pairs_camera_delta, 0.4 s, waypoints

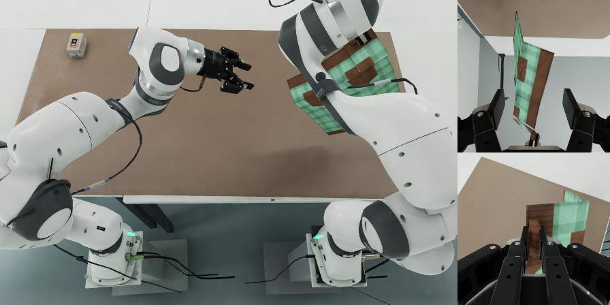R 339 -302 835, 57 11 81, 38 85 -38, 14. L 62 -224 955, 86 15 48, -7 -91 41, 67. Camera 1123, 0 -41 -91

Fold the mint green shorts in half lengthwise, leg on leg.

R: position x=+2 y=+3 z=-1 rotation rx=+12.6 ry=-6.0 rz=-4.3 grip=-14 | L: position x=+1 y=-2 z=+2 rotation rx=+0.1 ry=+0.2 rz=+0.0 grip=-1
